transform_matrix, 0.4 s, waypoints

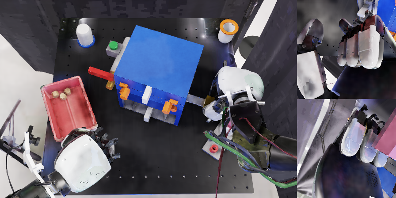R 432 -166 55, 23 58 -78, -93 37 1, 23, tips 33 93 70, 33 45 76, 25 75 6, 39 75 -6, 52 74 -22. L 317 112 49, 36 -13 -92, 56 -76 33, 30, tips 23 -96 69, 22 -40 71, 23 -72 9, 39 -70 -3, 56 -67 -12. Camera 149 -8 721, 40 -1 -92, 0 -100 1
right matrix: -0.295 -0.928 0.225 0.432 -0.726 0.371 0.579 -0.166 -0.621 0.008 -0.783 0.055; gripper: 0.023; thumb: 0.033 0.093 0.070; index: 0.033 0.045 0.076; middle: 0.025 0.075 0.006; ring: 0.039 0.075 -0.006; little: 0.052 0.074 -0.022
left matrix: 0.744 0.564 0.358 0.317 0.638 -0.759 -0.131 0.112 0.197 0.326 -0.925 0.049; gripper: 0.030; thumb: 0.023 -0.096 0.069; index: 0.022 -0.040 0.071; middle: 0.023 -0.072 0.009; ring: 0.039 -0.070 -0.003; little: 0.056 -0.067 -0.012

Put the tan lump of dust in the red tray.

right matrix: -0.302 -0.924 0.237 0.433 -0.725 0.383 0.572 -0.170 -0.619 0.001 -0.785 0.055; gripper: 0.000; index: 0.033 0.044 0.076
left matrix: 0.615 0.769 0.176 0.300 0.789 -0.596 -0.150 0.146 -0.010 0.231 -0.973 0.050; gripper: 0.036; thumb: 0.023 -0.095 0.069
